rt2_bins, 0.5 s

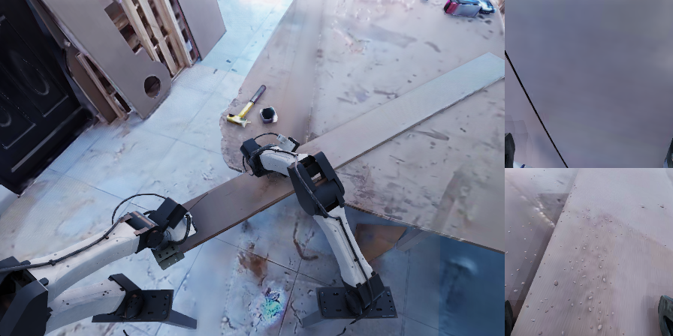R 486 -184 21, 52 -73 -43, -77 -63 13, 98. L 169 241 25, 22 12 -97, -82 -52 -25, 98. Camera -97 -28 837, 55 0 -83, -1 -100 -1

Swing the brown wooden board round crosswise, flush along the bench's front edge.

0 156 145 142 130 124 130 1 107 115 138 124 132 128 0
